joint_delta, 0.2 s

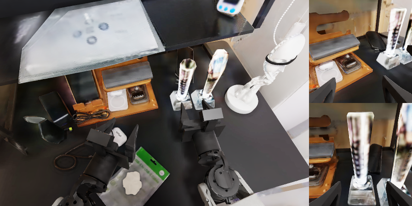R joints 19 -7 19 105 0 1 -11, 510 -69 113, 99 15 -7, 15 -99 0, 59. L joints -28 20 -15 -115 10 0 -1, 444 118 123, 93 -35 -12, -35 -94 0, 62. Camera 241 43 562, 53 -1 -85, -1 -100 0

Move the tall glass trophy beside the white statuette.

done
